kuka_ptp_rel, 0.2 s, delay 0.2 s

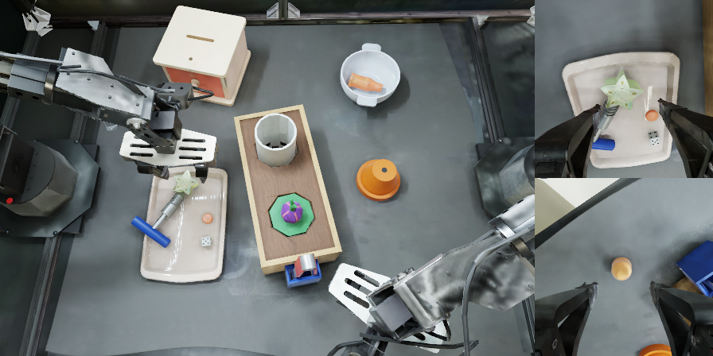R joints 33 13 11 -1 65 -25, -217 -137 82, 0 1 -100, 50 87 1, 54. L joints 2 -5 37 1 56 -85, 3 180 68, 0 -3 -100, -7 -100 3, 57. Camera -249 1 696, 37 4 -93, 2 -100 -4

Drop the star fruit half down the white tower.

R: GRIP(54.1)
L: PTP_REL {A1 -0.06, A2 2.50, A3 1.54, A4 0.16, A5 -4.10, A6 -0.78}
L: GRIP(58.4)
